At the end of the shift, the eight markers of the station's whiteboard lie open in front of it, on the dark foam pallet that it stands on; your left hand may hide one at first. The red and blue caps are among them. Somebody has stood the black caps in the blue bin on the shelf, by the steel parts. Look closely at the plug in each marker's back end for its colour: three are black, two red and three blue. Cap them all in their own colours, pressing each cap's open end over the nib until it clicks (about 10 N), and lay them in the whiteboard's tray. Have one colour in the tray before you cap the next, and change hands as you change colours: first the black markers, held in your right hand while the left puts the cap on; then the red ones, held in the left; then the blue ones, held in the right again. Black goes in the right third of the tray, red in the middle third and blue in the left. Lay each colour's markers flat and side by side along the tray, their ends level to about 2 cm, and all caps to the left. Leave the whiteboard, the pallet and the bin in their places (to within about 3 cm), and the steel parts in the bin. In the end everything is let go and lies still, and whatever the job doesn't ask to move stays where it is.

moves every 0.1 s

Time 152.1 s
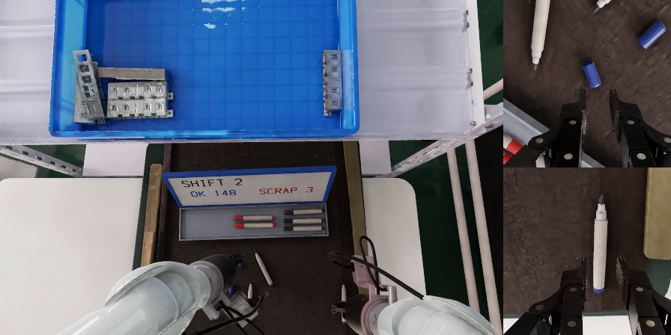C577 R548708210499600492600501495023e587589190 L479705234512599505424512437018e431594198

L502504499497482499500e503496504
L501502503498482499500
L500502502497482500500
L500503500496482500500
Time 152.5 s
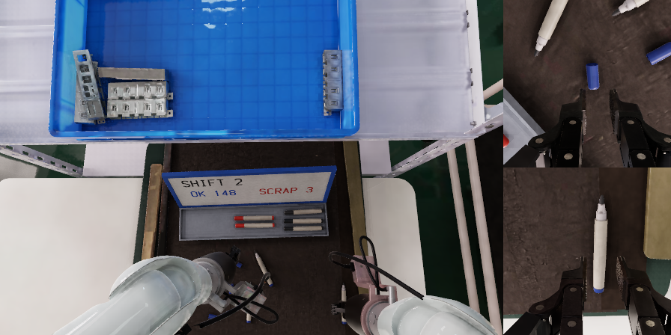C577 R548708210499600492600501495023e587589190 L480706234511599503446509416018e432593199

L502503499498488500500
L501504499499493500500
L501503498e501496503
L501502499e500495503
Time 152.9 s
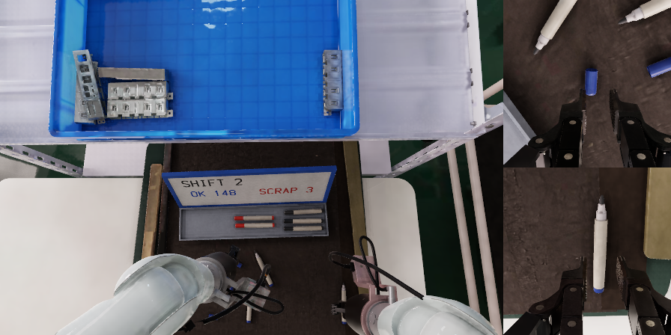C577 R548708210499600492600501495023e587589190 L480707233511599502455507411018e433593199

L499499502
L498499502
hold
hold
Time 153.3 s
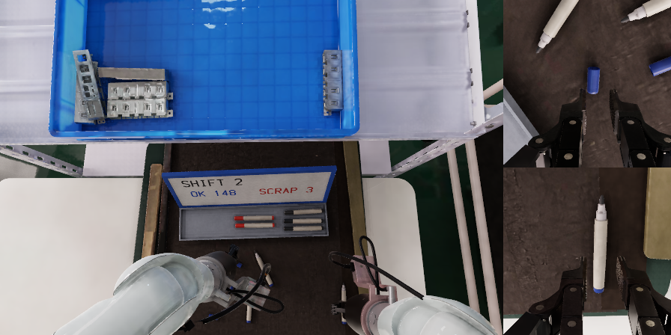C577 R548708210499600492600501495023e587589190 L480707233511599502455507411018e433593200

hold
L501498503501503500500
L502497506501506499500
L505492514503511498500
L506489521505514497500
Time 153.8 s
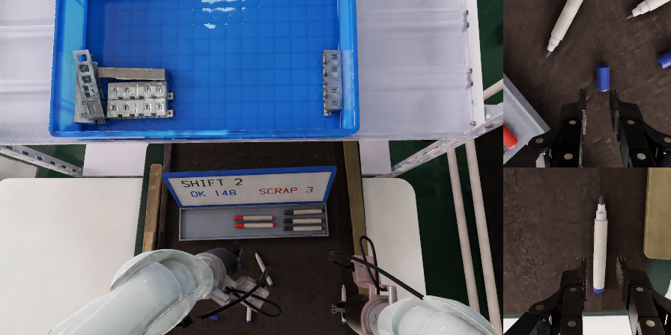C577 R548708210499600492600501495023e587589190 L481706236513599503446509416018e433592201

L507487525506517496500
L505488524506517496500
L505488524506516496500
L505489522506517497500
